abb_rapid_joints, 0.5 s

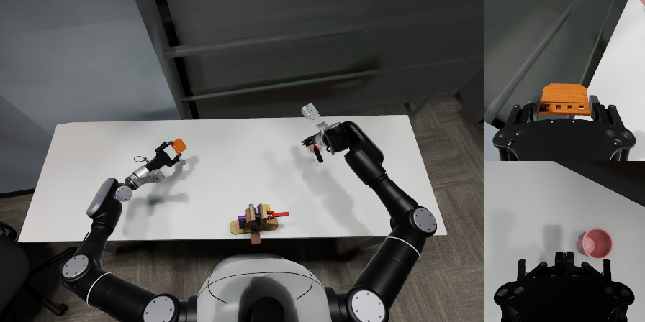R joints 79 47 -72 -81 94 67 -24, 598 -253 203, 50 7 -86, 36 -92 14, 3. L joints -64 64 89 -67 -32 -43 -11, 587 302 191, 71 -70 -10, -53 -43 -73, 55. Camera 59 29 1159, 43 0 -90, -5 -100 -2
T_ROB_R: MoveAbsJ [79.1,46.8,-71.8,-81.0,94.2,67.0,-24.3], vmax, fine, tool0;
T_ROB_R: g_MoveTo 3.1;
T_ROB_L: MoveAbsJ [-63.5,64.3,88.8,-66.5,-31.5,-43.5,-11.2], vmax, fine, tool0;
T_ROB_L: g_MoveTo 55.5;

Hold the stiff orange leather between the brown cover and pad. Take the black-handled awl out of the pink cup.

T_ROB_R: MoveAbsJ [91.9,43.1,-93.4,-79.7,99.3,68.2,-14.7], vmax, fine, tool0;
T_ROB_R: g_MoveTo 0.0;
T_ROB_L: MoveAbsJ [-64.5,66.3,87.2,-70.3,-15.0,-50.3,-2.6], vmax, fine, tool0;
T_ROB_L: g_MoveTo 15.1;
